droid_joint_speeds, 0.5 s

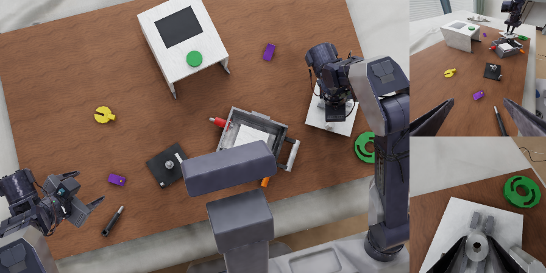R joints 3 110 -62 24 -17 110, 310 -360 68, -10 -25 -96, -95 31 2, 30. L joints 12 79 -35 7 -41 63, 266 274 190, 27 -55 -79, -85 -52 7, 77. Camera 136 39 1342, 15 -4 -99, -28 -96 0

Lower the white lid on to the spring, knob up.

[0.19, -0.26, 0.17, -0.04, -0.09, -0.53, 1.00, 0.00, 0.00, 0.00, 0.00, 0.00, 0.00, 0.18]
